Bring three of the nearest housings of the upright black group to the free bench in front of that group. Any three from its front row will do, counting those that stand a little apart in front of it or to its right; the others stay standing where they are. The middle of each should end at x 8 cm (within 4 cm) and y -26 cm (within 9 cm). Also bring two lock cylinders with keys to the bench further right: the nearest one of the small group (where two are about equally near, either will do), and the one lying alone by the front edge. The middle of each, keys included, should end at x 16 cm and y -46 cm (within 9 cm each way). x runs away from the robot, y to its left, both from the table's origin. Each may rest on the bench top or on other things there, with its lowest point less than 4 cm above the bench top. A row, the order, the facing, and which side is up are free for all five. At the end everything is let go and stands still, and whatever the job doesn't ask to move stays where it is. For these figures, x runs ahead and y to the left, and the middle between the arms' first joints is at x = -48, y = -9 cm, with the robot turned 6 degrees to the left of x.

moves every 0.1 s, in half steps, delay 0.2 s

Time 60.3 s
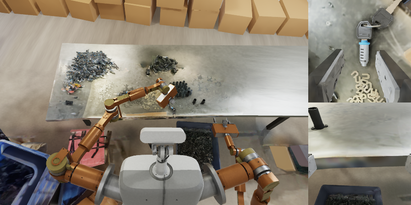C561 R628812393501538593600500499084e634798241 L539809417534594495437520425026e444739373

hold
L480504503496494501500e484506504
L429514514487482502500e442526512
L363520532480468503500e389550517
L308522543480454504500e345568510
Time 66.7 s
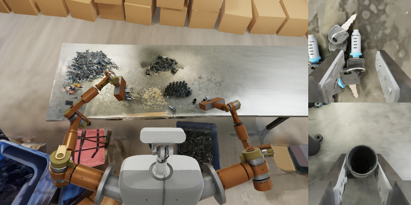C561 R602815430477577560594501535021e663794323 L455810432529596500500500400026e383759368

hold
hold
R464504475499500498500e482512497
R400506424e448534486
R386502414502498501500e439538480
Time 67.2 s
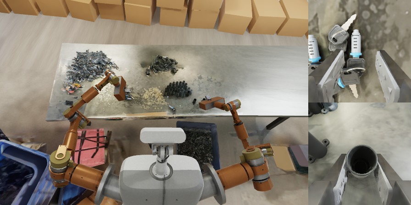C561 R601813429477576560594500535021e662794323 L455810432529596500500500400026e383759368

R444500456e470518487
R488500490
hold
hold
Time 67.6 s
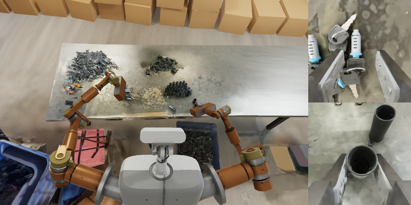C561 R584813417476576560593501537021e654799321 L455810432529596500500500400026e383759368

hold
R500506500
R500512500
R500512500
R500512500
R500510500
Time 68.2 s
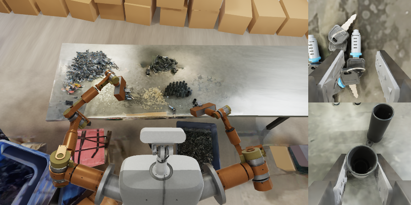C561 R584814417476576561593501536021e654799321 L455810432529596500500500400026e383759368

R500506500
R500502500500500500514
R500502500500500500513
hold
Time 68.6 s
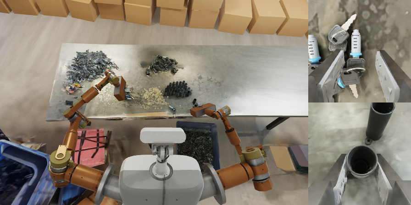C561 R585815417476576561593501536025e654799320 L455810432529596500500500400026e383759368

hold
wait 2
R500478500
R500454500
R499454502
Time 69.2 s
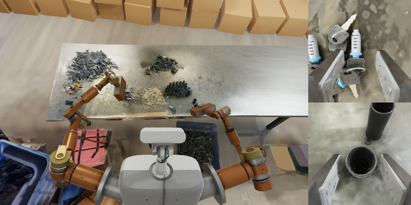C561 R585815417477576560593500536034e654799320 L455810432529596500500500400026e383759368

R499462502
R500478500
R499492502
hold
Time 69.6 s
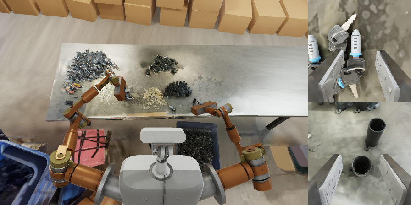C561 R584808417477576560593500536034e653798324 L455810432529596500500500400026e383759368

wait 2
R503502511500512500500e483504507
R509502534500532500500e452510521
R509498538500536500500e444510525
R501496517500516500500e473504515
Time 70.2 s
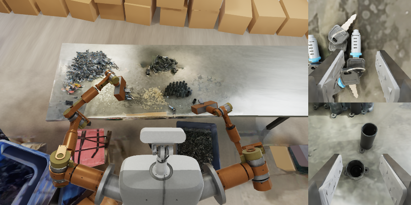C561 R586807418479576561595500532034e653798325 L455810432529596500500500400026e383759368

R499498504
hold
hold
hold
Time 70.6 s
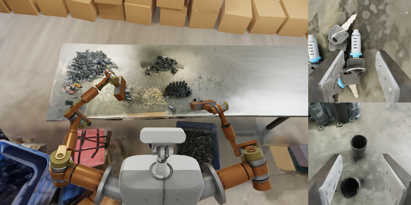C561 R587806423489576564599501517034e646799329 L455810432529596500500500400026e383759368

R496508505
R494516513
R495518515
R497518516
R497520516e484508491
R497520516e480510490
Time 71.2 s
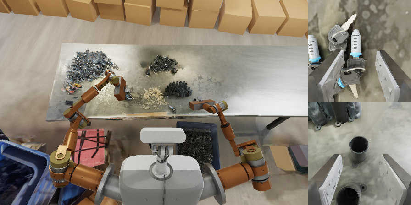C561 R586809426489576563599501517034e645799329 L455810432529596500500500400026e383759368

R495520515
R495520515
R497514511
R500510508
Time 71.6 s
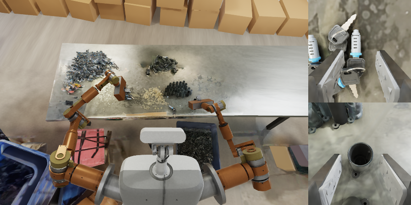C561 R585813429488576564598501517034e642800328 L455810432529596500500500400026e383759368

R501508504
R499504502e486506492
R499502502500500500481e487506494
R498502499499500502481
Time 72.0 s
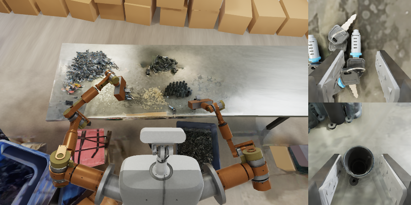C561 R585815431488576564598500517034e642801328 L455810432529596500500500400026e383759368

R500500500500500500493
R502500501500500500494
R500500500500500500494
R500484500500500500504
R500468500
R499478502
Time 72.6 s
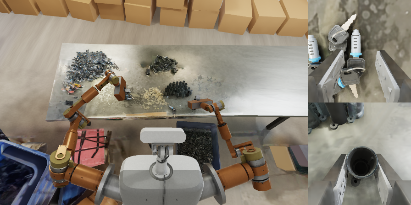C561 R585816431488577563598501517021e640801327 L455810432529596500500500400026e383759368

R500494500
hold
hold
hold
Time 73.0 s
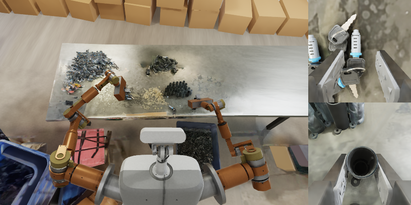C561 R584812431488576563598501517021e639801329 L455810432529596500500500400026e383759368

R452506477e468510497
R368508433e407524489
R346502421e395524487
R418494459e443510494
R484498491
hold
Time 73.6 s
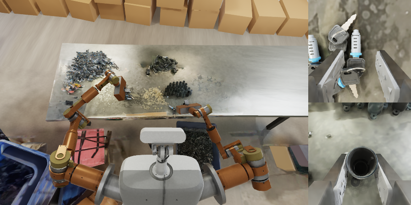C561 R562813419487577563598501519021e625804327 L455810432529596500500500400026e383759368

hold
hold
R500506500
R500512500
R500512500
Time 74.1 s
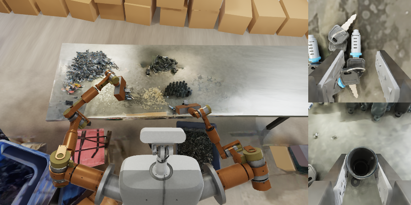C561 R561813419487576563598501518021e624805326 L455810432529596500500500400026e383759368

R500512500e489508482
R500508500e484508483
R502508499
R500504500500500500514
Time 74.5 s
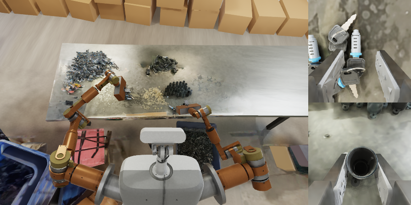C561 R563815419488576564598500518021e624805325 L455810432529596500500500400026e383759368

R500500500500500500513
hold
hold
hold
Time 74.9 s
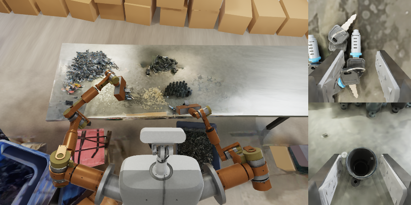C561 R563815420488576564599501517034e623806324 L455810432529596500500500400026e383759368

hold
R500478500
R500456500
R499454502
R499462502e470496510
R500478500e475500499
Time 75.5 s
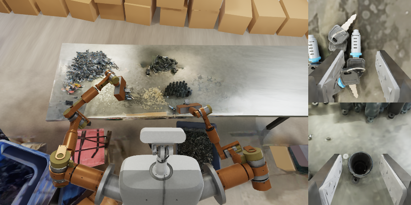C561 R563811419489577563599500517034e622805326 L455810432529596500500500400026e383759368

R498496499
hold
hold
R513496527500504500500e486498504
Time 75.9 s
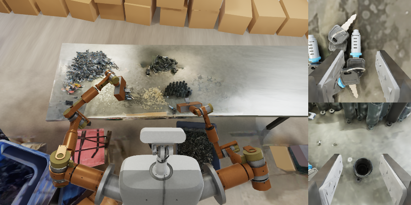C561 R563807419488577563598501517034e618805327 L455810432529596500500500400026e383759368

R546492583502510501500e460492515
R572496614502514501500e444488521
R558506584498512499500e455488518
R523506534e478494510
R502500507
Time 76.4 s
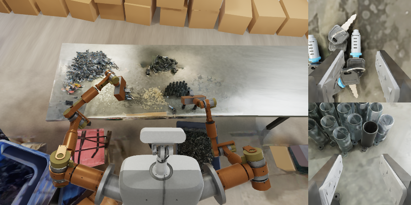C561 R572806434492576565599500512034e612803329 L455810432529596500500500400026e383759368

hold
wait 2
R498506506
R493512510
R495514511
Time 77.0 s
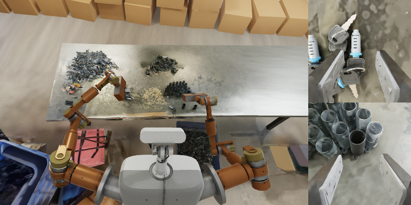C561 R576807439495577564600500508034e609802331 L455810432529596500500500400026e383759368

R497512511
R497510510
R498508508
R498508508e487502494
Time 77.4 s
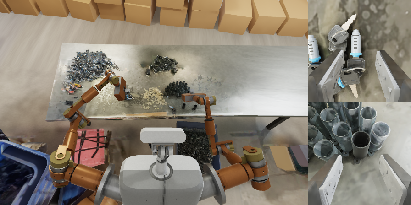C561 R575809441494577564600500509034e608802331 L455810432529596500500500400026e383759368

R498510508e486502492
R497508503
hold
hold
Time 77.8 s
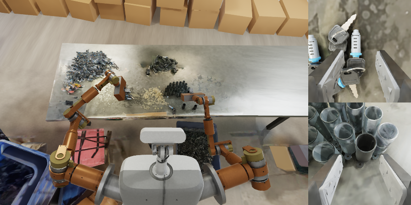C561 R573811442494577564600500509034e606802331 L455810432529596500500500400026e383759368

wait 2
R504506507
R507512512
R504516514
R502516513
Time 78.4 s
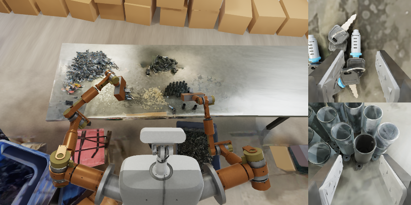C561 R574812443494577564600500509034e606802331 L455810432529596500500500400026e383759368

R501512511
R500510508
R498506506
R499504504e489502495
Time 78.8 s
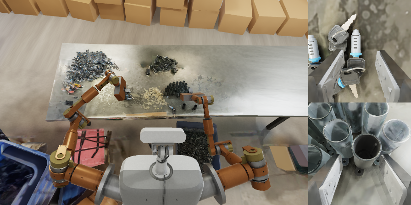C561 R573816445494577564600501509034e606802331 L455810432529596500500500400026e383759368

R499502502502500501481e489502495
R498500499500500500481
R498500499499500502494
R500500500500500500494
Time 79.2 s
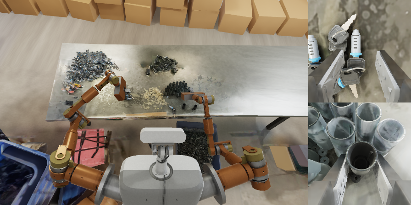C561 R575816447495576565600500508021e606802331 L455810432529596500500500400026e383759368

R500500500500500500494
R500492500500500500504
R500486500
R500486492
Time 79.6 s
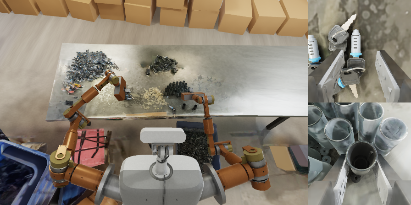C561 R575816447494576564600501509021e606802331 L455810432529596500500500400026e383759368

R503490484
R503492484
R500494487
R499494489
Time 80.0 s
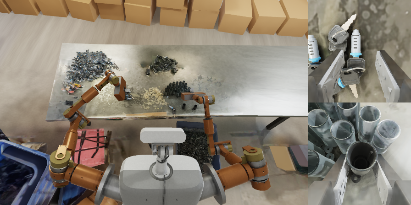C561 R575813445494576564600501509021e606802331 L455810432529596500500500400026e383759368

R501494490
R502494488e489504488
R501496490e487504488
R499500496
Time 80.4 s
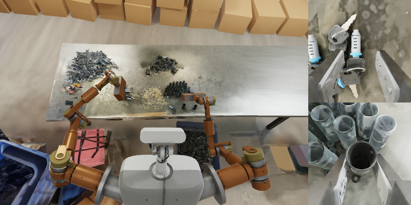C561 R575812442494576564600500509021e606802329 L455810432529596500500500400026e383759368

R501500498
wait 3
R500502473e512510481
R500506408e535528438
R500508360e553536407
